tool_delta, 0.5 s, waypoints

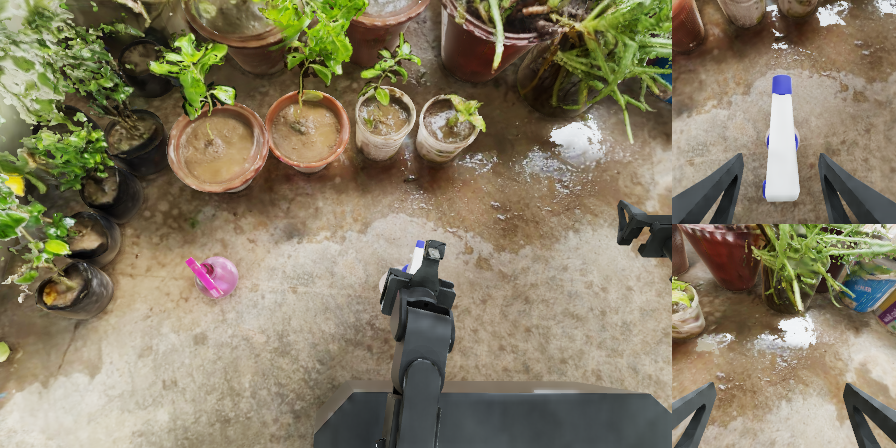R 565 638 221, 10 54 84, 99 -13 -3, 99. L 157 699 106, 13 82 56, 97 0 -23, 59. Base. Camera 950, 3 96 28, 100 -3 0

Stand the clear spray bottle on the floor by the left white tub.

R500500500500500500499 L499506507500500500501 B499501500
